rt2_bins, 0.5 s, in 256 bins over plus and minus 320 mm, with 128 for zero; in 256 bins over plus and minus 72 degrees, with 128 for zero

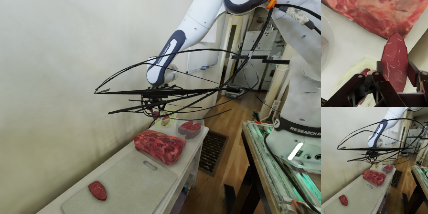R 616 -124 141, -1 -2 -100, 94 33 -2, 42. Camera 322 562 523, 33 -85 -41, -93 -36 1

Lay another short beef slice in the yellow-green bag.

0 123 87 113 128 128 101 174
